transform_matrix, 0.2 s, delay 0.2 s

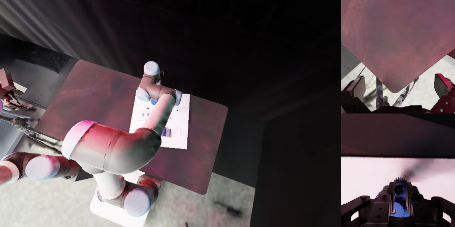R 605 -116 53, -1 0 -100, 21 -98 0, 14. L 271 440 298, 0 0 -100, -67 -75 0, 85. Camera 216 -334 976, 29 9 -95, 30 -96 0
right matrix: 0.977 0.214 -0.008 0.605 0.214 -0.977 -0.002 -0.116 -0.008 0.000 -1.000 0.053; gripper: 0.014
left matrix: 0.746 -0.666 0.001 0.271 -0.666 -0.746 0.003 0.440 -0.001 -0.003 -1.000 0.298; gripper: 0.085

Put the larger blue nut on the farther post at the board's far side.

right matrix: 0.977 0.214 -0.010 0.605 0.214 -0.977 -0.002 -0.116 -0.010 0.000 -1.000 0.047; gripper: 0.000
left matrix: 0.746 -0.666 0.001 0.271 -0.666 -0.746 0.003 0.440 -0.002 -0.003 -1.000 0.298
